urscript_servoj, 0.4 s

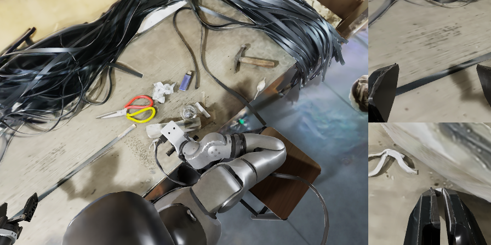R joints 7 -59 17 -52 91 38 -60, 180 -156 12, 57 7 -82, 11 -99 -1, 7. L joints -19 51 32 -24 6 81 -74, 290 276 116, 71 -34 -62, -36 -93 9, 80. Camera 49 -93 711, 22 -18 -96, -63 -77 0
servoj([0.1255, -1.0326, 0.2960, -0.9117, 1.5895, 0.6558, -1.0389]) # right
rq_move(231) # right
servoj([-0.3342, 0.8929, 0.5558, -0.4142, 0.0960, 1.4065, -1.2960]) # left
rq_move(0) # left

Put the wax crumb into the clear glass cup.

servoj([0.1305, -1.1735, 0.1866, -0.9710, 1.7215, 0.6765, -0.9826]) # right
rq_move(255) # right
